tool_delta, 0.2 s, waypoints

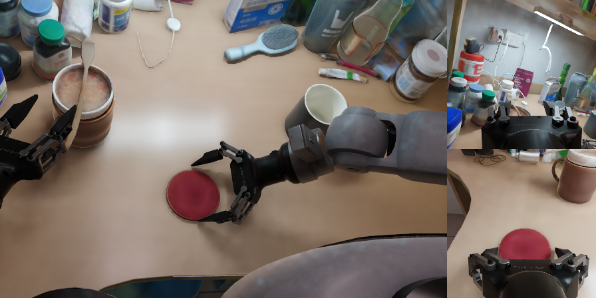R 155 822 341, -76 64 -11, -14 0 99, 102. L -80 631 371, 37 15 92, 90 -30 -32, 60. Camera 828, 22 86 46, 97 -25 0

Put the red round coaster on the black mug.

R494498504500500501482 L500500500500500500500
